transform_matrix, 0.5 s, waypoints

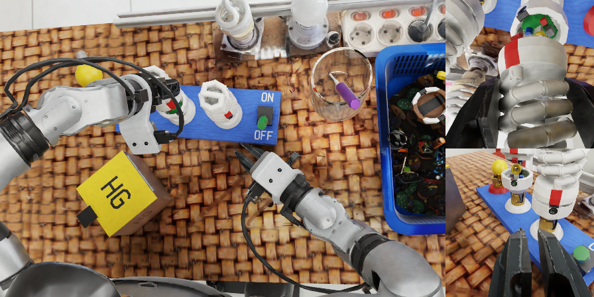R 253 -93 101, 60 76 -24, 78 -62 0, 10. L 351 42 144, 37 -13 -92, -5 99 -15, 52. Camera 145 -202 853, 15 19 -97, 4 -98 -18
right matrix: 0.146 0.785 0.602 0.253 0.186 -0.620 0.762 -0.093 0.972 0.001 -0.237 0.101; gripper: 0.010
left matrix: -0.928 -0.049 0.370 0.351 -0.103 0.987 -0.125 0.042 -0.359 -0.154 -0.920 0.144; gripper: 0.052

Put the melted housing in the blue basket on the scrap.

right matrix: 0.136 0.787 0.601 0.249 0.154 -0.616 0.772 -0.082 0.979 -0.013 -0.205 0.097; gripper: 0.008
left matrix: -0.925 -0.052 0.377 0.352 -0.106 0.987 -0.124 0.044 -0.365 -0.154 -0.918 0.142; gripper: 0.040
